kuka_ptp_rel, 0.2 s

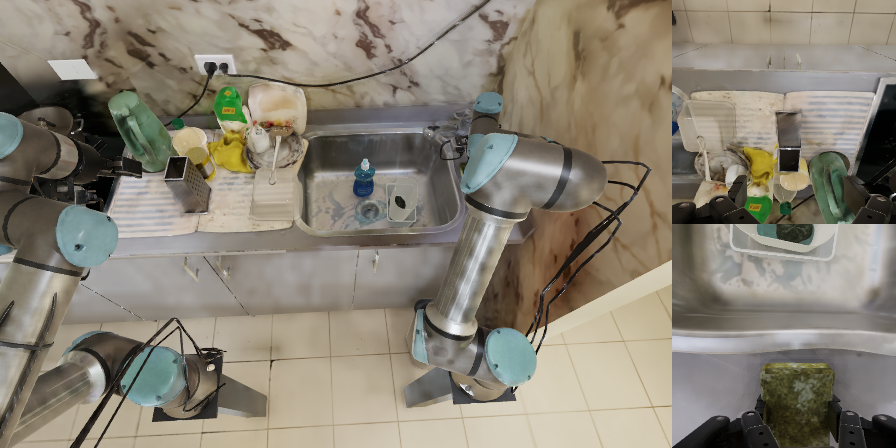R joints 70 -55 93 -131 -99 70, 660 -524 250, 0 -17 -99, 100 0 0, 54. L joints 72 -126 111 -103 -82 -16, 378 443 650, 48 0 -88, 0 100 0, 88. Camera -122 -4 1257, 50 -2 -86, -5 -100 -1

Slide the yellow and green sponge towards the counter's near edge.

R: PTP_REL {A1 -1.17, A2 -2.16, A3 3.81, A4 -1.84, A5 0.07, A6 -1.19}
R: GRIP(14.4)
